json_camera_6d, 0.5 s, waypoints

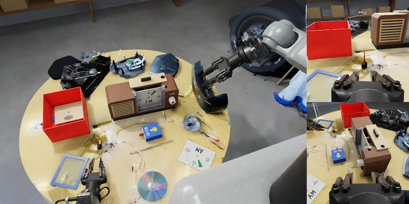R 211 -92 917, -70 45 56, -4 -81 59, 47. L -229 235 899, -10 -50 86, 99 -8 7, 28. Camera 891, 0 -62 -79
{"right": {"position": [0.211, -0.092, 0.917], "rotation": [-0.716, -0.386, -0.582, -0.043, -0.807, 0.589], "gripper": 0.047}, "left": {"position": [-0.229, 0.235, 0.899], "rotation": [-0.038, -0.863, -0.503, 0.994, -0.083, 0.068], "gripper": 0.028}}

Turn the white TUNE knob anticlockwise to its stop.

{"right": {"position": [0.147, -0.036, 1.009], "rotation": [-0.681, -0.300, -0.667, 0.165, -0.951, 0.260], "gripper": 0.046}, "left": {"position": [-0.229, 0.235, 0.899], "rotation": [-0.037, -0.864, -0.502, 0.994, -0.082, 0.068], "gripper": 0.028}}
